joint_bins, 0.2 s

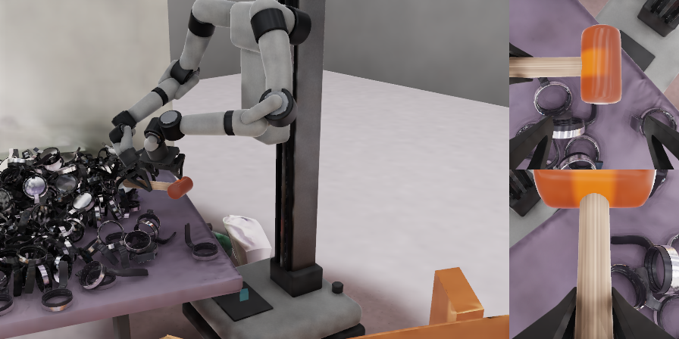R joints -7 38 -27 -89 -23 -28 -85, 375 -109 141, -39 48 -79, 78 62 -1, 27. L joints -17 36 -44 -107 -28 -9 -89, 362 6 217, -40 -31 -86, -63 78 1, 74. Torso joints 551. Base. Camera 969 1543 827, -47 -81 -34, -86 50 0

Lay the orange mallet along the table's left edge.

128 128 128 128 128 128 128 0 128 128 129 128 129 128 128 214 128 128 128 128
